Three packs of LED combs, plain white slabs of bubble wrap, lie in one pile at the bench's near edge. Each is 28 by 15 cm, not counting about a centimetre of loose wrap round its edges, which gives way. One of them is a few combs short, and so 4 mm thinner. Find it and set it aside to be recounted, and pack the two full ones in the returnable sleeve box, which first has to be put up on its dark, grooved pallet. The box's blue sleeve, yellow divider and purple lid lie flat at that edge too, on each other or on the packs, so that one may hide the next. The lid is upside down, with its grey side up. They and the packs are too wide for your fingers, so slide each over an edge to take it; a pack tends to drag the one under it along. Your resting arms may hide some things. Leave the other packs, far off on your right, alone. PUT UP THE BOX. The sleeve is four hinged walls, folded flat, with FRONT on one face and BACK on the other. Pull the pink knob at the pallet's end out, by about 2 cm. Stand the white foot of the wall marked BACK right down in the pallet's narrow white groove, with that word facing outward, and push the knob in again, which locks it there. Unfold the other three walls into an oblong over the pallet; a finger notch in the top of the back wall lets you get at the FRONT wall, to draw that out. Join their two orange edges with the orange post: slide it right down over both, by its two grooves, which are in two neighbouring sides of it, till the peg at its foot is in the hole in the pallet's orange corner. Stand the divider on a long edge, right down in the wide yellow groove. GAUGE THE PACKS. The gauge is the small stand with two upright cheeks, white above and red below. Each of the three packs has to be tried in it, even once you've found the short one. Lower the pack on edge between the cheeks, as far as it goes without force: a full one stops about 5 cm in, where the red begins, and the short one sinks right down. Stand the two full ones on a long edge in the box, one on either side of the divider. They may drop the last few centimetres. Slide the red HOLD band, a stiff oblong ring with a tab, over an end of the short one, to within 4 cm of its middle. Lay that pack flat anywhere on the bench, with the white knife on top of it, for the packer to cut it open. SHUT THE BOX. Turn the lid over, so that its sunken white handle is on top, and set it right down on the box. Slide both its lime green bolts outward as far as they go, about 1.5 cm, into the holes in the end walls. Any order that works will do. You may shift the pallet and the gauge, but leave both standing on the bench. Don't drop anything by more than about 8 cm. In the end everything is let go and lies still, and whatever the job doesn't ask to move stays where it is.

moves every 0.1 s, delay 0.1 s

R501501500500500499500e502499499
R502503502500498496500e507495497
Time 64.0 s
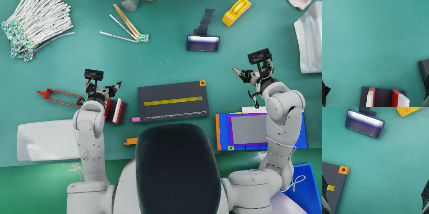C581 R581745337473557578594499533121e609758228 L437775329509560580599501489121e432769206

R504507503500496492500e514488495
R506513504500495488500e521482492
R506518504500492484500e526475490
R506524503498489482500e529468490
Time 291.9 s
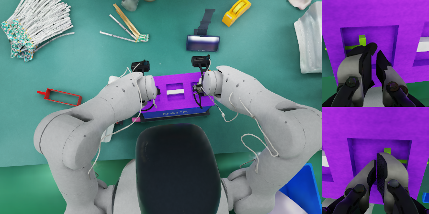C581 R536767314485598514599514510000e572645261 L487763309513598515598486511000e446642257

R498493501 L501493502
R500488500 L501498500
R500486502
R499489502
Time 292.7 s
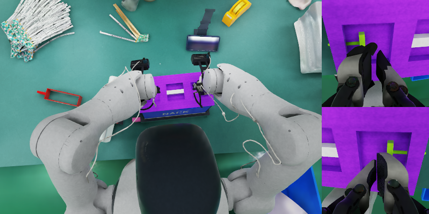C581 R535761314485598514599513510000e572643257 L488760309513598516598485511000e445640255

R500493501
R499494501
R499497501
hold
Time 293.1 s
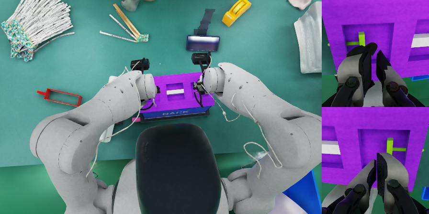C581 R535759314485598514599513510000e573642256 L488760309513598516598485511000e444640254

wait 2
L485500498499502501522
L470501496498505503522
L463501496498504503517
L464502495498504503526
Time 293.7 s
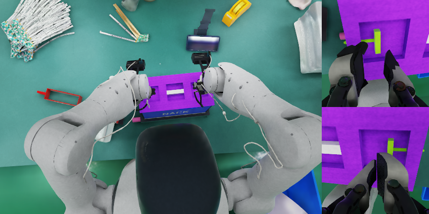C581 R535759314485598514599514510000e573642256 L479760307511599513599488505021e441639253

L463503494498505503523
L464504494498505502514
L464506494498505503526
L464509493497505503524
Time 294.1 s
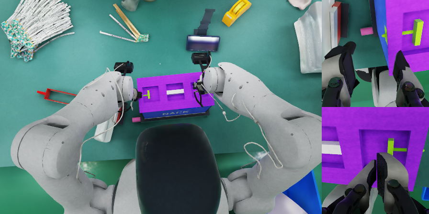C581 R535759314485598514599514510000e573642256 L465762304509599509600492496053e436639251

L466510493497505503515
L466514493497504503511
L467517492497505503509
L470517492497505503505
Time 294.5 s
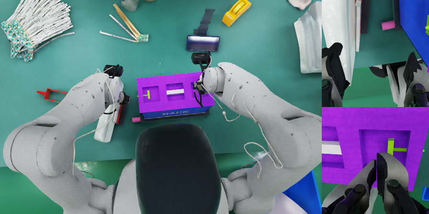C581 R535759314485598514599514510000e573642256 L451767301505600505599495488075e432639252

L481511495498502502500
L485510495498502502500e492505505
L486510496499503501500e491505505
L486510495498502501500
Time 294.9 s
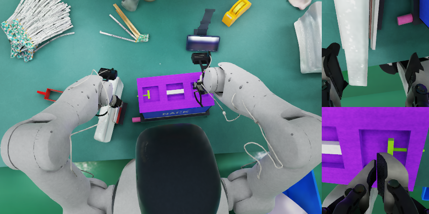C581 R535759314485598514599514510000e573642256 L445770299503600502599498484075e430641253

L488509496
L490507498499501501500
L492506499
L493505499500501501500
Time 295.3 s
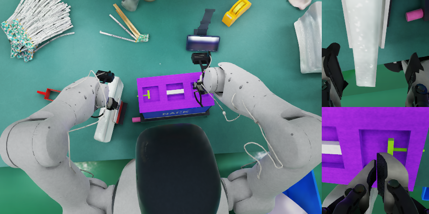C581 R535759314485598514599514510000e573642256 L441773297502600501598498481075e428642255

L493505499
L493505498499501501500
L493505497
L496503499
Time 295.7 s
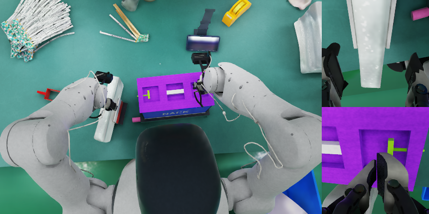C581 R535759314485598514599514510000e573642256 L438775297501600500598499479075e428643256

L498502500
hold
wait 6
L500512500500500500494
L500521500500500500494
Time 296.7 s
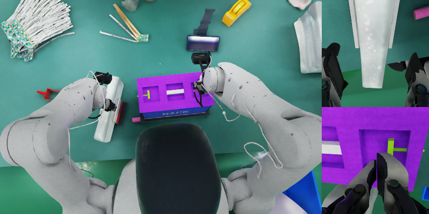C581 R535759314485598514599514510000e573642256 L438777297501600500598499480074e428644257

L499523497
L500518498
L500511499
L500509500
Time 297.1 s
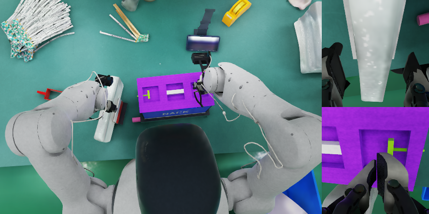C581 R535759314485598514599514510000e573642256 L438784296501600499598499480070e427649262

L500509501
L500509499
L501507499
L501507500
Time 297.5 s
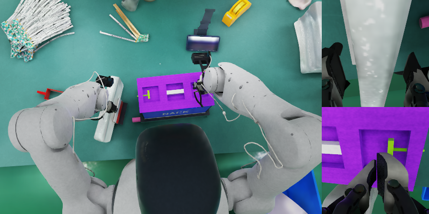C581 R535759314485598514599514510000e573642256 L438787296501600500598499480070e427651264

L501507501
L500505500
L500503500500501500460
L500502500500501500460
